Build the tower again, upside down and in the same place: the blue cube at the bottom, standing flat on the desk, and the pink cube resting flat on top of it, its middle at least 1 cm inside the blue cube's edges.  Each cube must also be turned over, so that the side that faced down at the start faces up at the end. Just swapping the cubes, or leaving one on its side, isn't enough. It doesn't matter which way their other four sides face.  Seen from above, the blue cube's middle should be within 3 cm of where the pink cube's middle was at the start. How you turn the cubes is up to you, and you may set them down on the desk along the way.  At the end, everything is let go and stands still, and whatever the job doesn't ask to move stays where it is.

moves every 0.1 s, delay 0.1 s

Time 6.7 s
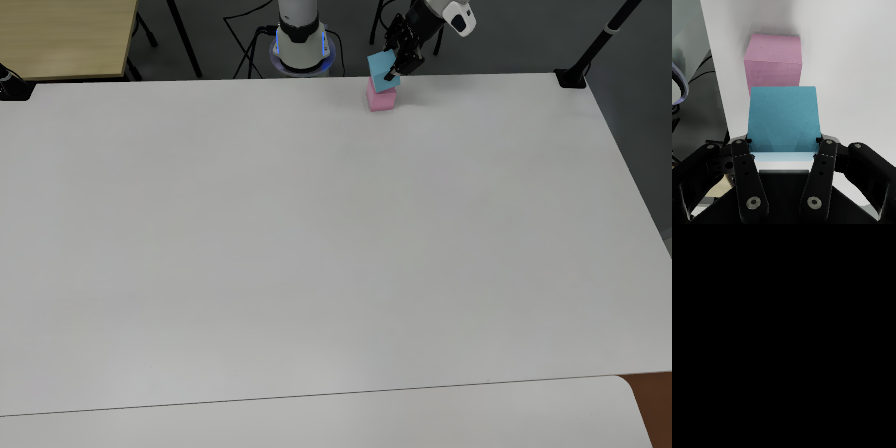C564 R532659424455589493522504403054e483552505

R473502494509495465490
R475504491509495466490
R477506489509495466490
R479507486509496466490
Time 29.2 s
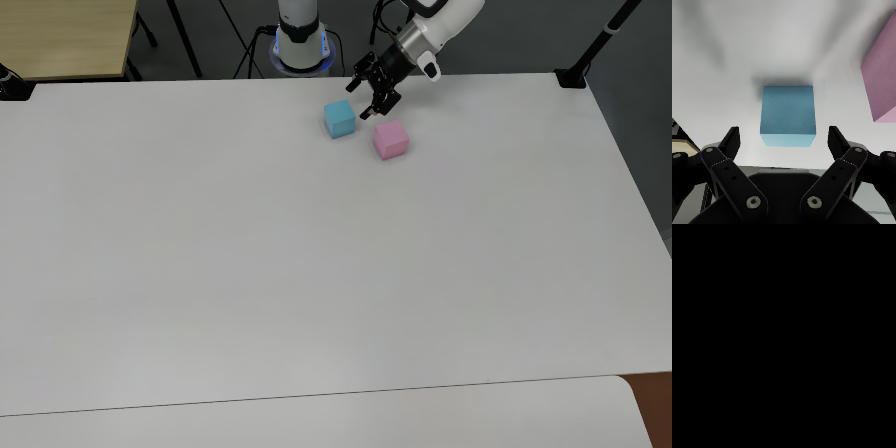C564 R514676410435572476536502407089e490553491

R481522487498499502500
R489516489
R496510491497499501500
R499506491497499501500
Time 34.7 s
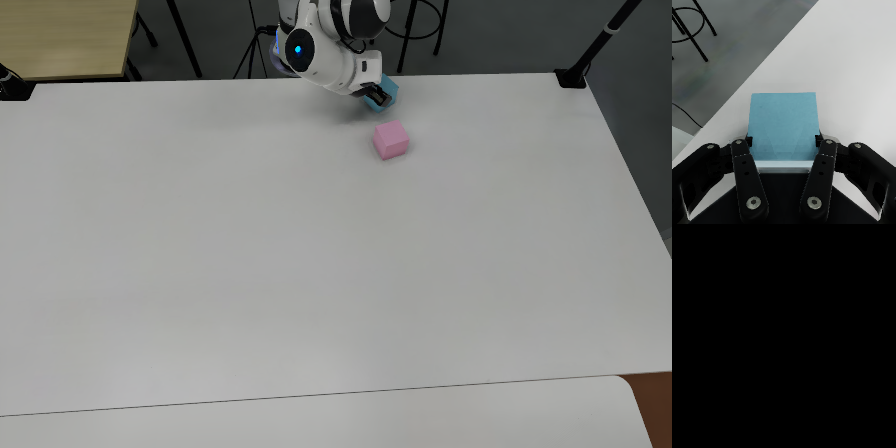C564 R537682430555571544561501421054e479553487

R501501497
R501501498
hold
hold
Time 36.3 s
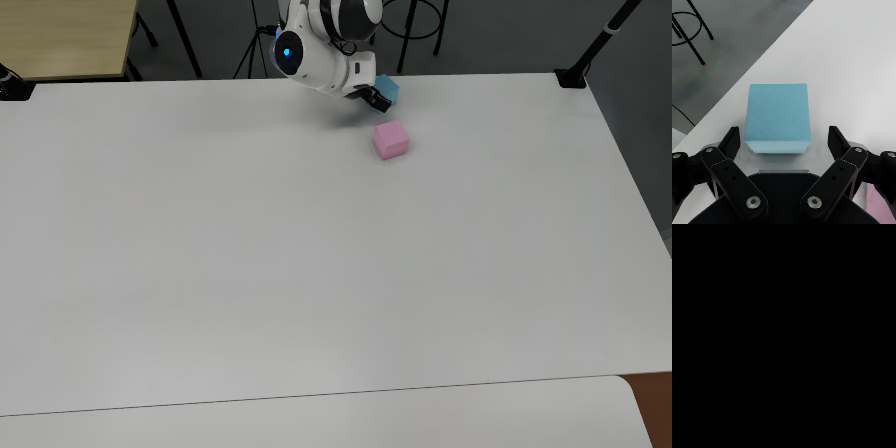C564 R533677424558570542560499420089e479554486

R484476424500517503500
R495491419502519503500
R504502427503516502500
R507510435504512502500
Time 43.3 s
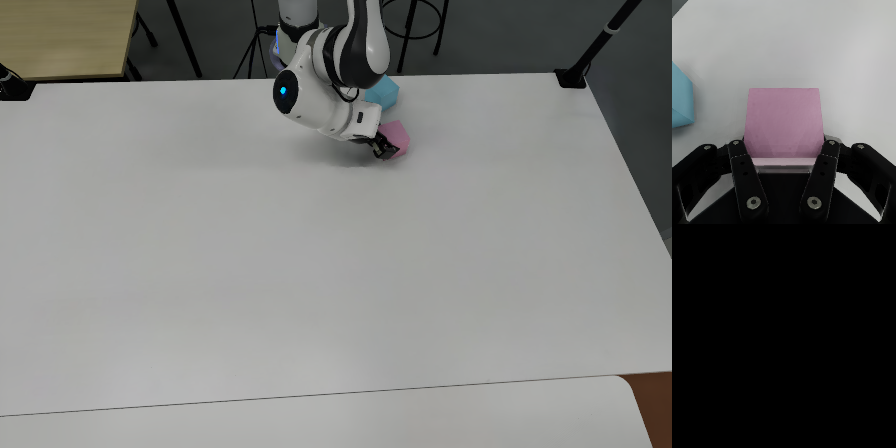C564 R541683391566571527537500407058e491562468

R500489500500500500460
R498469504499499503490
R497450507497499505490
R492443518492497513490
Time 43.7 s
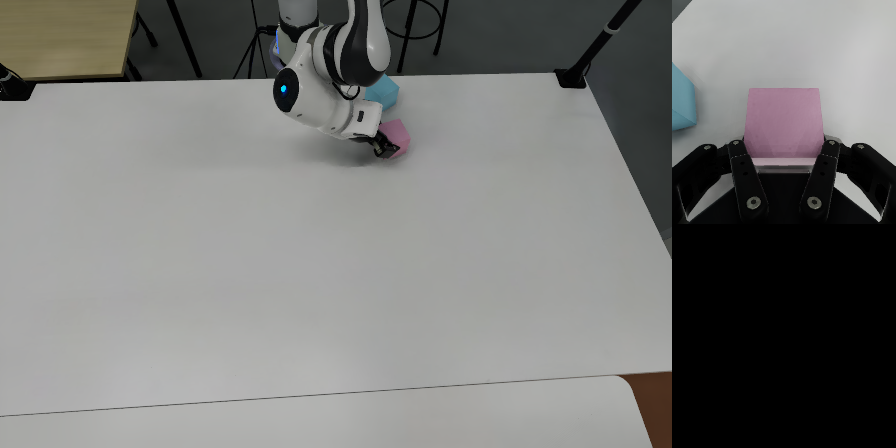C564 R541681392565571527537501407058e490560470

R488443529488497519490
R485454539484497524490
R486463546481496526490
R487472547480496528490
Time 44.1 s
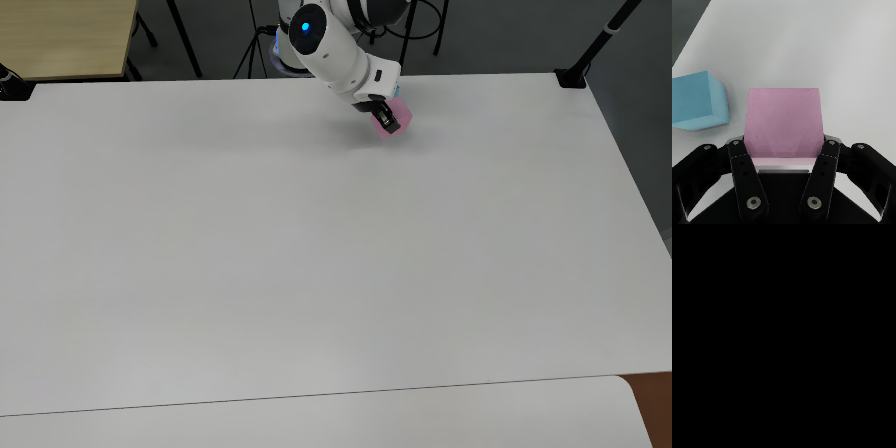C564 R538667398548585523541502409058e481554485

R487478545478496529490
R488483540478496529490
R489485536477495530490
R489488530477495530490
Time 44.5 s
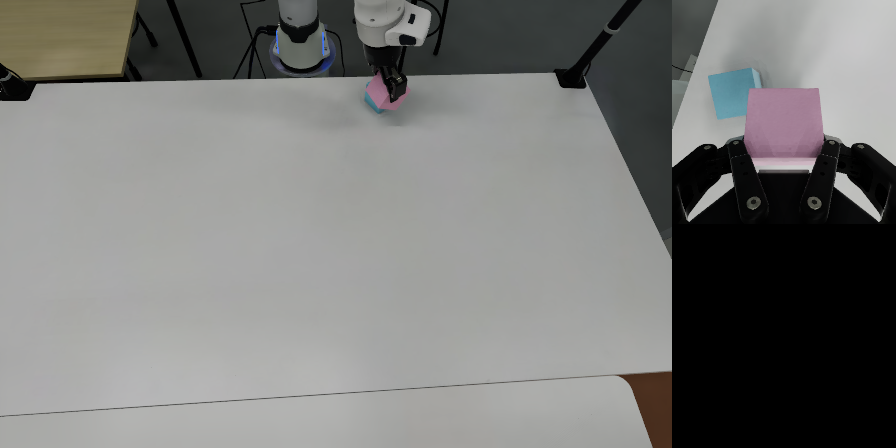C564 R536661411518598510547500412058e472552504

R490490526477495531490
R491492522478495531490
R492493520478495532490
R494494516479495532490
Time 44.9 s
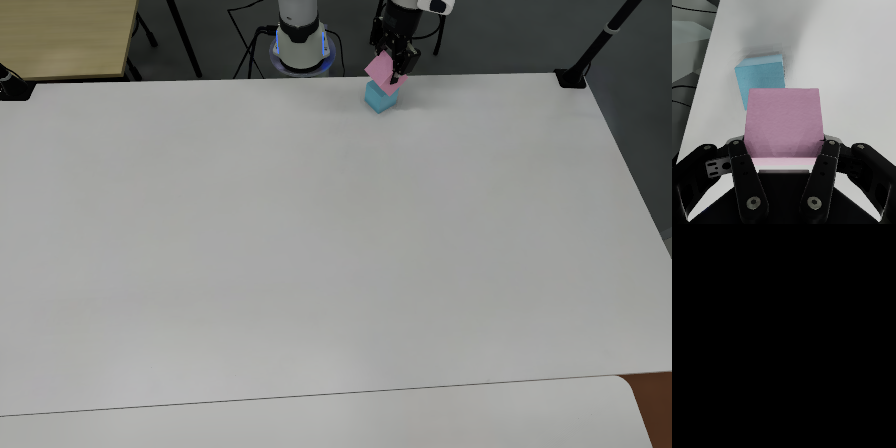C564 R535659421486598489552498415058e471552514

R497495514479495532490
R500499510480495532490
R504504506481495531490
R507515500485496524490
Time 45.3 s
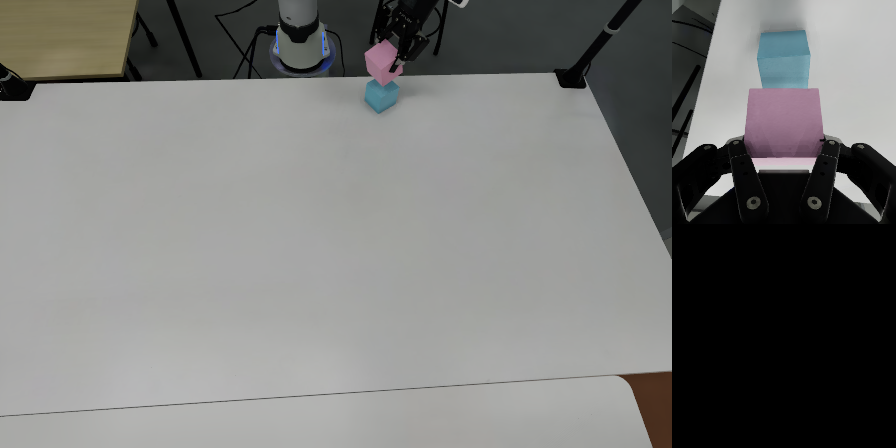C564 R533658428457584468557499418058e475552517

R510524495490497517490
R510523492495499510490
R508517490498500505490
R507508490
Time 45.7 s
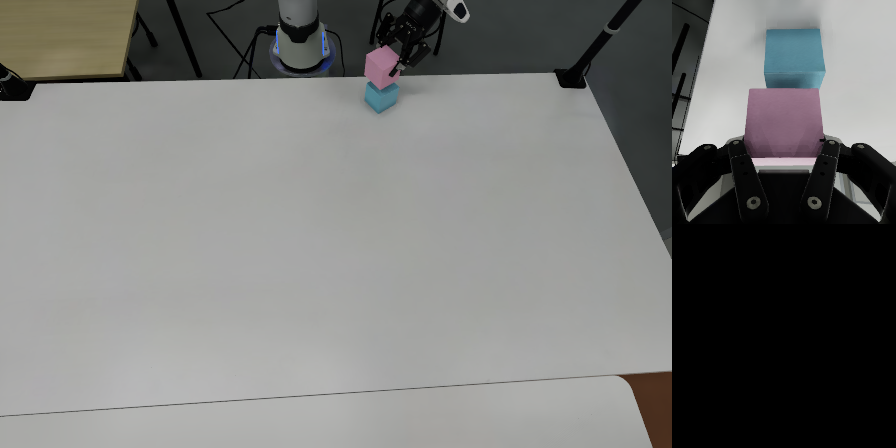C564 R533664430444572459560500420058e483552511

R507502491
R507498493
R507497494
R506498494
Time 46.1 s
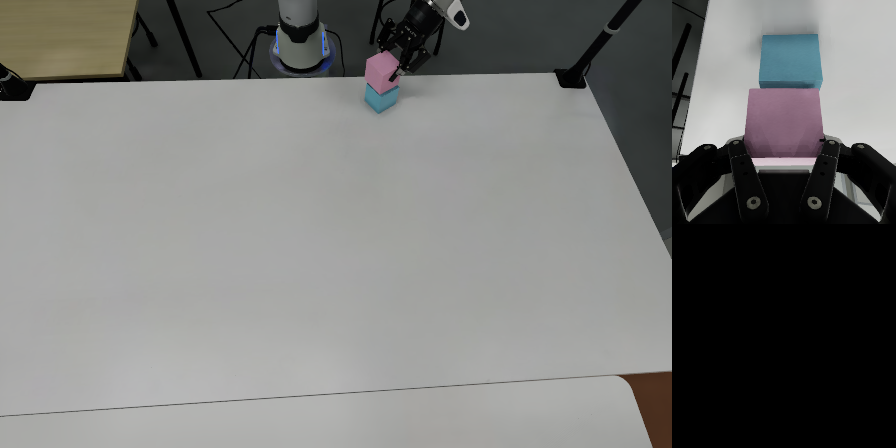C564 R534666429443572460559501419058e485552508

R506498495
R505499496
R503500497
R502500498
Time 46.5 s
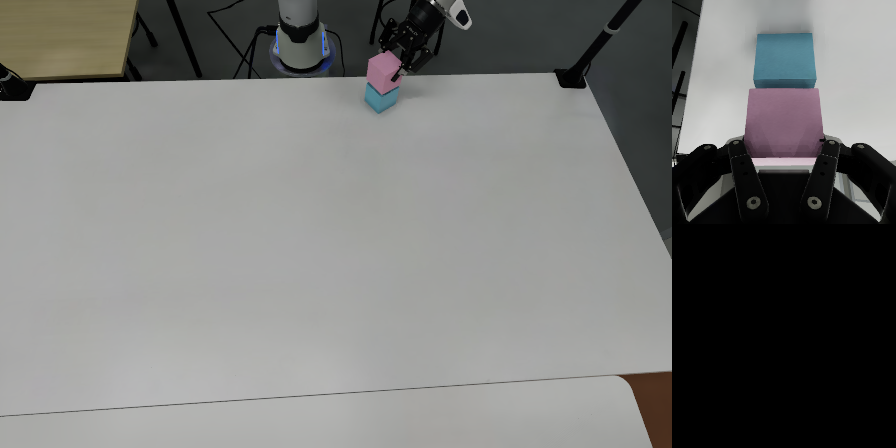C564 R535665428443571458560500420058e486552508

hold
hold
hold
hold
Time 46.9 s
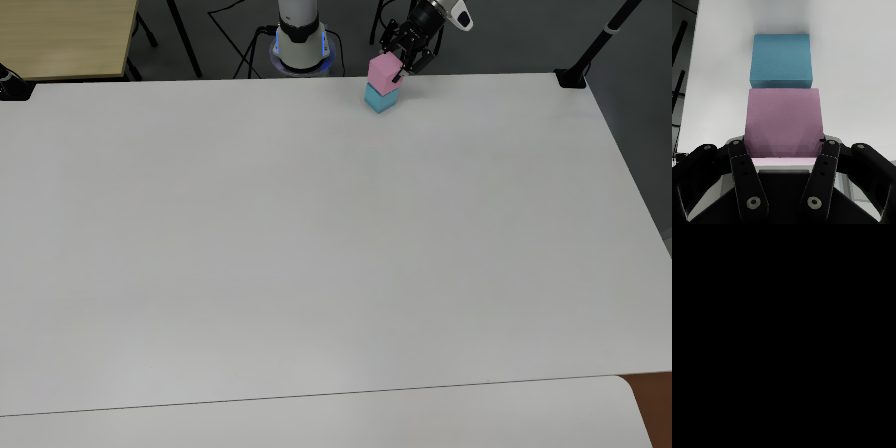C564 R535665427443571458560501420058e487552507

hold
R499503500
R500506500
R500509501
R500509501
R500510501
R500511500
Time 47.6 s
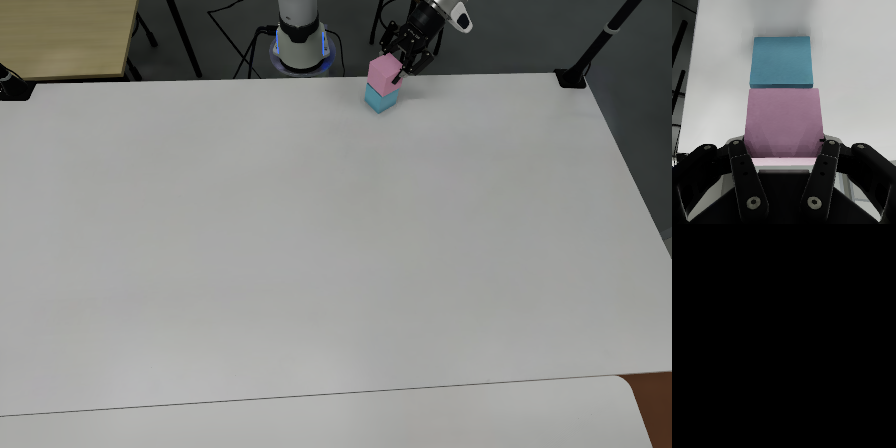C564 R535666427442570458559501419058e487552506

R501511500
R501512500
R501514500
R501514500
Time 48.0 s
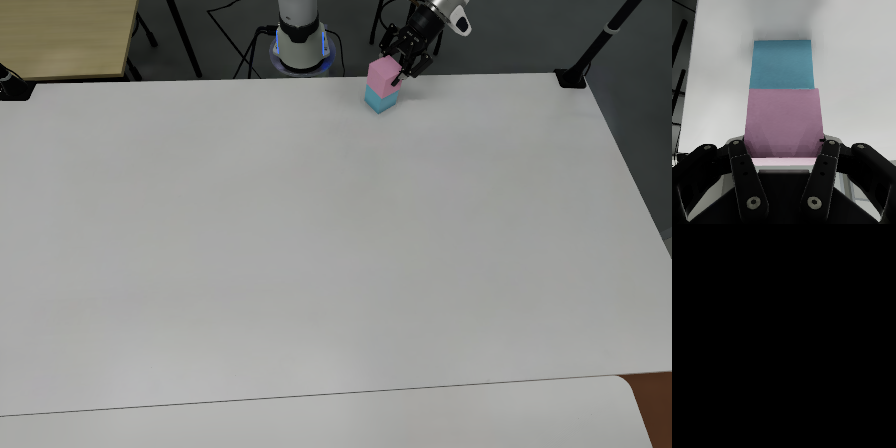C564 R535668427442570458559501419058e488552504

R501516500
R501518500
R500500500500500500490
hold
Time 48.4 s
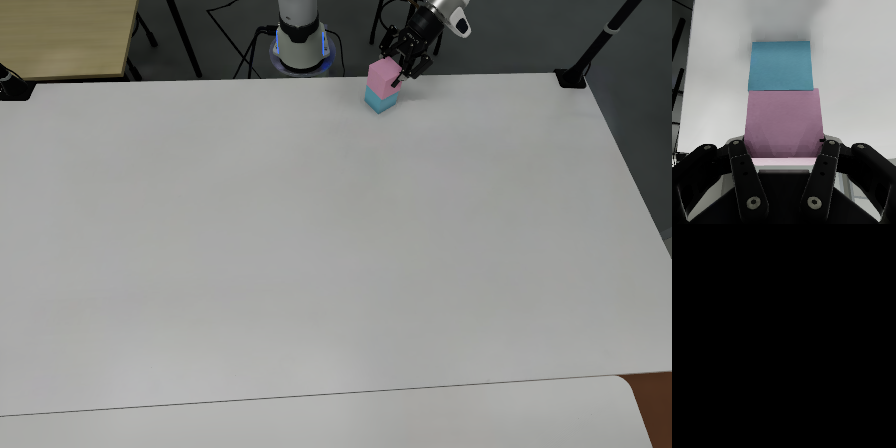C564 R535668427442569457559500420058e489552504

hold
hold
R504496504500500500531
R509490508500500500531
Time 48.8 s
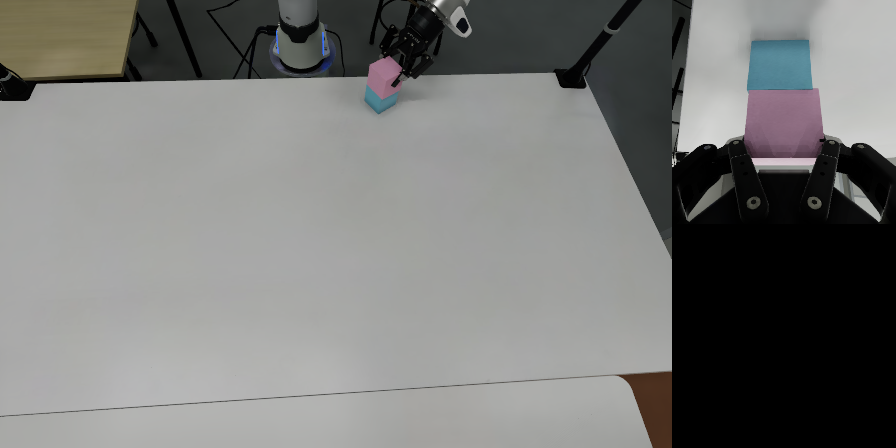C564 R535668427442569457559500420058e489552504

R524470518501500500531
R536451529501500499525
R540443533502501499513
R537441533
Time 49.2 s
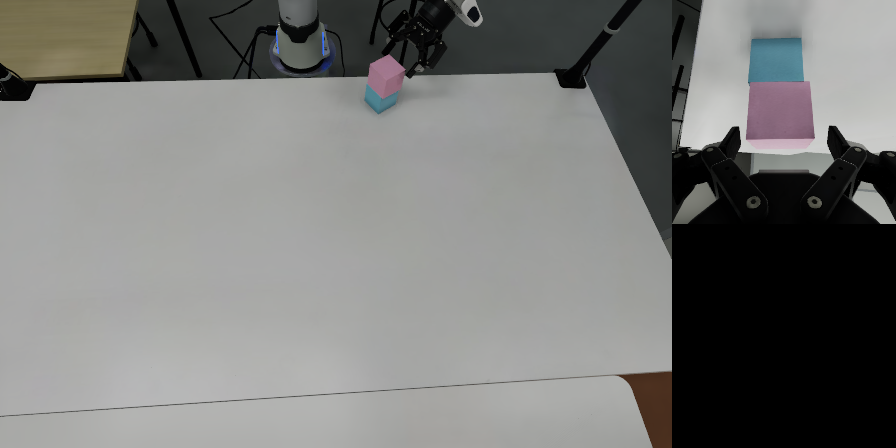C564 R542660430441567456559499419088e489552505

R524456525503500499500
R513472517504500499500
R504487511504500499500
R500495509504500500500
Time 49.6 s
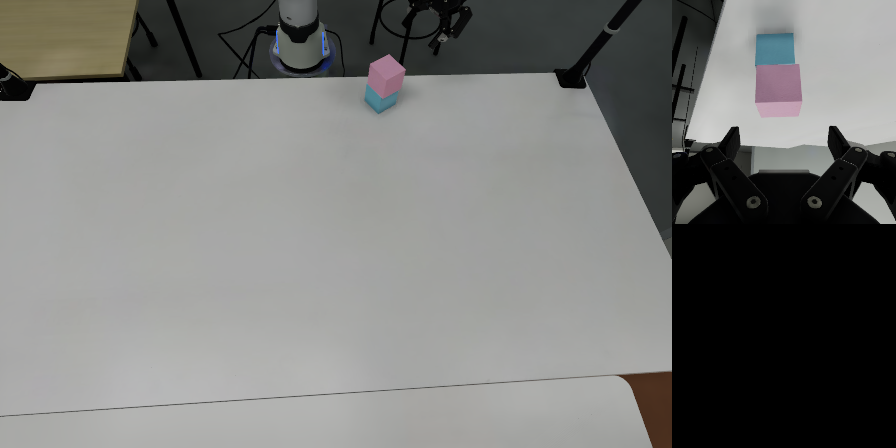C564 R550647436442567455559498420089e488552508

R498498508504500500500
R498499508504500500500
R499499508504500499500
R499499508504500499500
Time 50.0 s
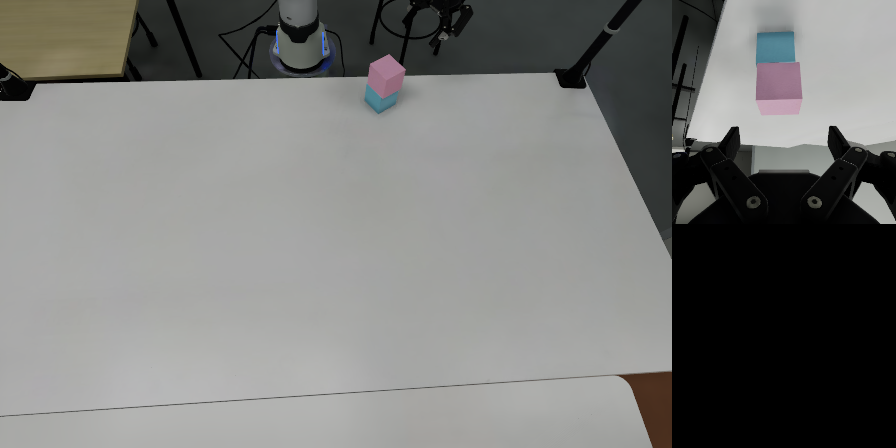C564 R550647436441567455559498419089e488552508

R499498507
R499497504
R499497502
R499498501
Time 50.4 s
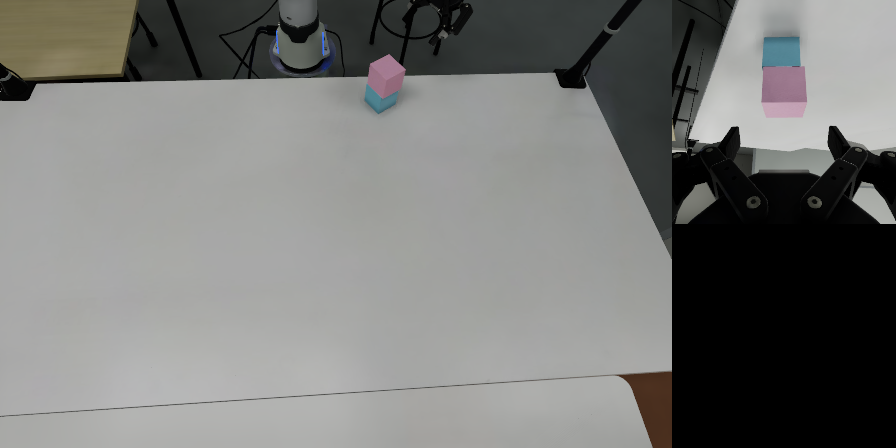C564 R550646438442569457559500419089e488552508

hold
hold
R499502499
R499502499
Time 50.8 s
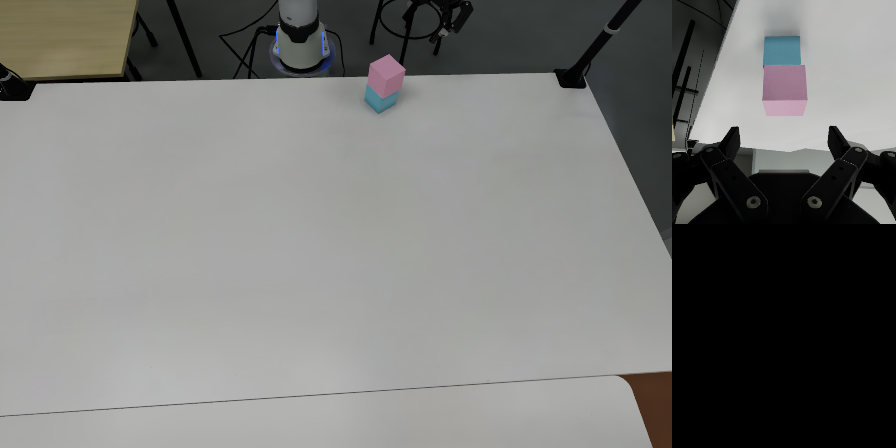C564 R550646438442569458559500419089e487552509

R499502500
R499502500
R500502500
hold
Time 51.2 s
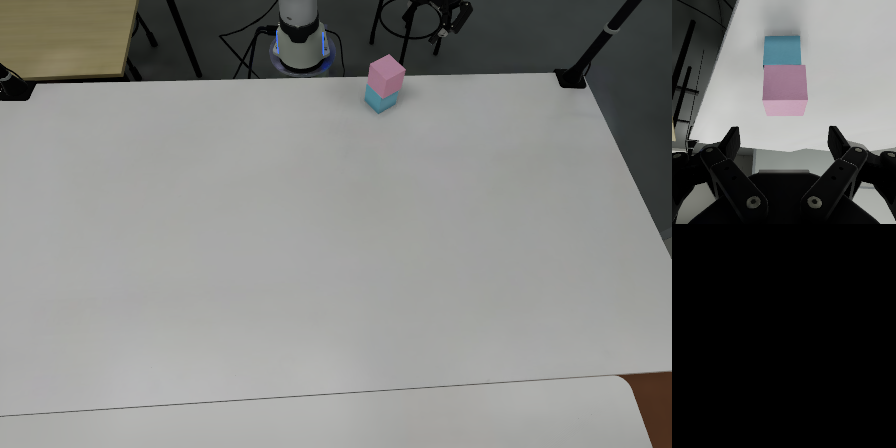C564 R550646438442569458559500419089e487552509

hold
hold
hold
hold
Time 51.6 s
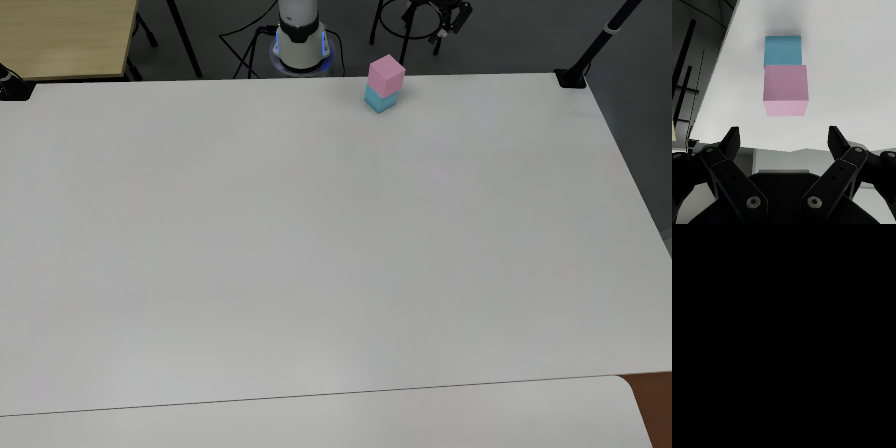C564 R550646438442569458559501419089e487552509

hold
hold
hold
hold
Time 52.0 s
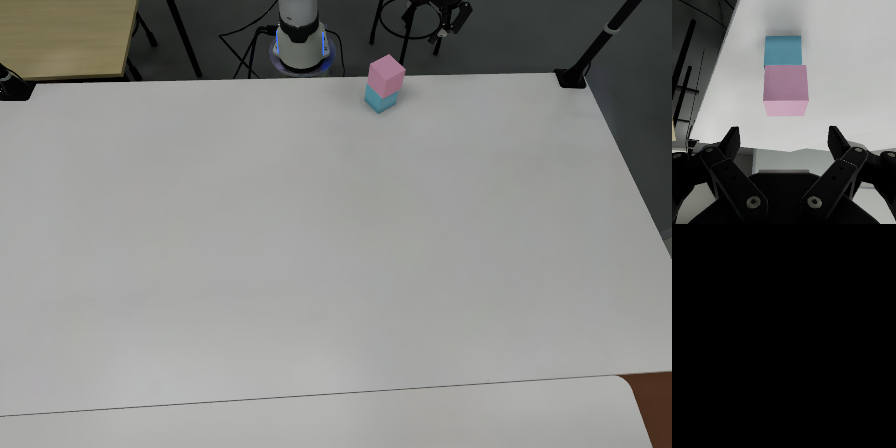C564 R550646438442569458559501419089e487552509

done
